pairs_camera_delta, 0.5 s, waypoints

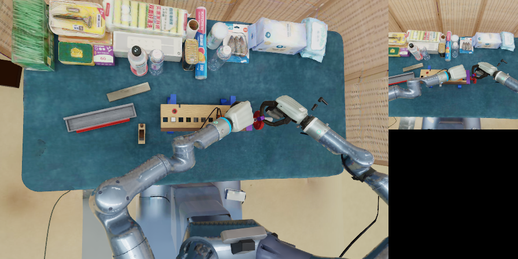R 241 -41 810, -87 38 32, -40 -92 1, 13, tips -15 99 109, -35 112 138, -40 78 98, -55 78 85, -68 79 71. L 142 -38 838, -12 3 99, 95 -30 13, 0, tips -9 101 103, 11 107 141, 17 79 86, 33 80 75, 51 81 71. Camera 948, 20 -4 -98

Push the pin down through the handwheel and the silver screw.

R: position x=-3 y=+1 z=+14 rotation rx=-1.0 ry=-0.4 rz=+0.3 grip=-13 thumb thumb_x=+0 thumb_y=+0 thumb_z=+0 index index_x=+0 index_y=+0 index_z=+0 | L: position x=-5 y=+1 z=+5 rotation rx=-0.4 ry=-0.9 rz=-0.4 thumb thumb_x=+0 thumb_y=+0 thumb_z=+0 index index_x=+0 index_y=+0 index_z=+0 little little_x=+0 little_y=+0 little_z=+0
